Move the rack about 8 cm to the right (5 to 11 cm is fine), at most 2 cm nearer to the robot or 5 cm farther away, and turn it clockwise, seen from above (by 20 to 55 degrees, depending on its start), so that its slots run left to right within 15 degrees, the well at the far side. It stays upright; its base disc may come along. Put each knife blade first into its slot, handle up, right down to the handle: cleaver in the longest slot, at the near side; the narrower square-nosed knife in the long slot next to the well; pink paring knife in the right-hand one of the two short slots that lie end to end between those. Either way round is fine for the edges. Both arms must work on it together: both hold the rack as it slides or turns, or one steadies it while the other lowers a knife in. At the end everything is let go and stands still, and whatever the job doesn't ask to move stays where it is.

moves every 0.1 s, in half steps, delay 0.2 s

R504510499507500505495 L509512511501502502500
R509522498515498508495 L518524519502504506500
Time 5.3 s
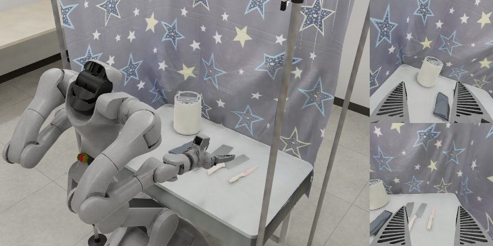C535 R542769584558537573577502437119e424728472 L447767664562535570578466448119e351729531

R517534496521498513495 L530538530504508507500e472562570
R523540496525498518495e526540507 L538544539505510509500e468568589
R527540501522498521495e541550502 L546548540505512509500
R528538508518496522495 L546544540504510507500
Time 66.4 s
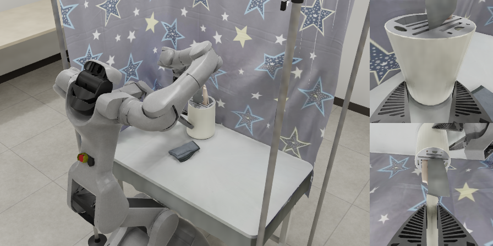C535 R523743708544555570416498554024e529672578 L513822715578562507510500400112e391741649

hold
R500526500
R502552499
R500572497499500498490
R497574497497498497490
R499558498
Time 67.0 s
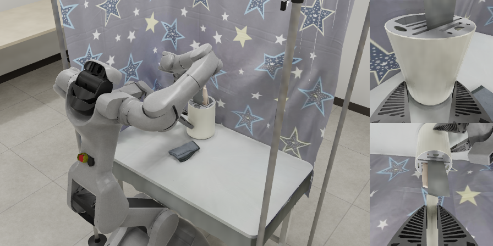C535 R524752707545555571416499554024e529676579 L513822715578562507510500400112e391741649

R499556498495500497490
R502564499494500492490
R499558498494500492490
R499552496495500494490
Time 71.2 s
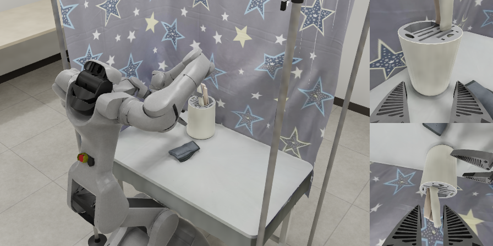C535 R518768697550557565416512554054e523678583 L505816714578562507510500400118e381741647

R497492500
hold
hold
hold
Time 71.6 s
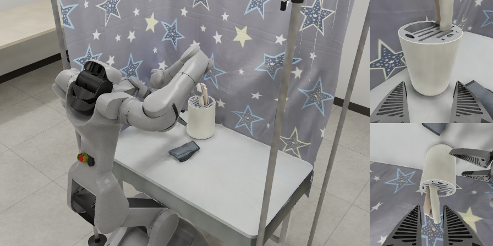C535 R517766697550556566416512553054e522676583 L505816714578562507510500400118e381741647

hold
hold
hold
hold
hold
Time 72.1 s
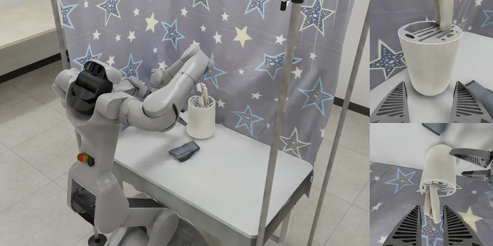C535 R517766697550556566416512553054e522675583 L505816714578562507510500400118e381741647

hold
hold
hold
hold
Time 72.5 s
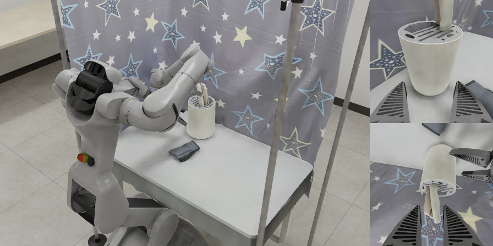C535 R517766697550556566416512553054e522675583 L505816714578562507510500400118e381741647

hold
hold
hold
hold
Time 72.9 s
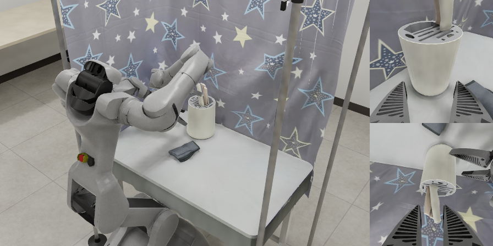C535 R517766697550556566416512553054e522675583 L505816714578562507510500400118e381741647

hold
hold
hold
hold
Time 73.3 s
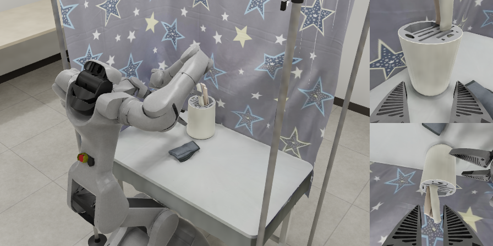C535 R517766697550556566416512553054e522675583 L505816714578562507510500400118e381741647

done
